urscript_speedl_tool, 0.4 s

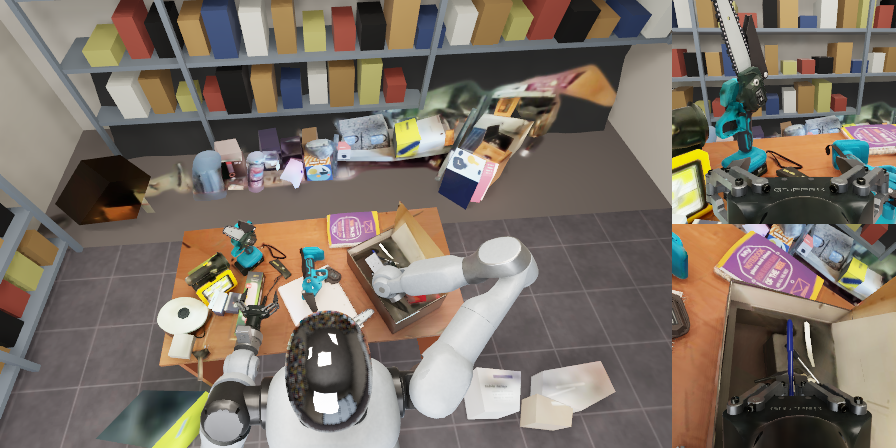R 166 1250 655, 8 79 61, 81 -40 42, 6. L -278 1216 548, 5 25 97, 100 0 -5, 102. Camera 1393, -1 83 56, 100 1 0

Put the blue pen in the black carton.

speedl(in_tool([0.003, 0.102, 0.102, 0.00, 0.00, 0.00]), a=5) # right
rq_move(255) # right
speedl(in_tool([0.000, 0.000, 0.000, 0.00, 0.00, 0.00]), a=5) # left
rq_move(0) # left
